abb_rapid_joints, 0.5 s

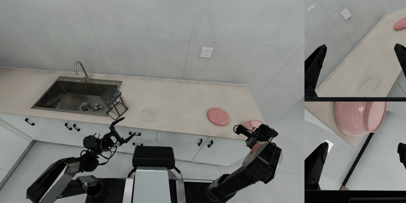R joints -41 101 -47 -16 -1 -90, 299 -623 125, 57 -55 -62, 44 -43 79, 92. L joints -29 76 -15 -73 -26 32, 242 138 301, 60 -78 17, -59 -57 -57, 92. Camera -97 -12 903, 64 4 -76, 4 -100 -2
T_ROB_R: MoveAbsJ [-41.2,100.9,-47.1,-16.2,-0.8,-90.5], vmax, fine, tool0;
T_ROB_R: g_MoveTo 91.9;
T_ROB_L: MoveAbsJ [-28.8,76.4,-15.1,-73.1,-25.6,31.5], vmax, fine, tool0;
T_ROB_L: g_MoveTo 91.5;

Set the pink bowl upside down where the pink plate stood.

Stop;
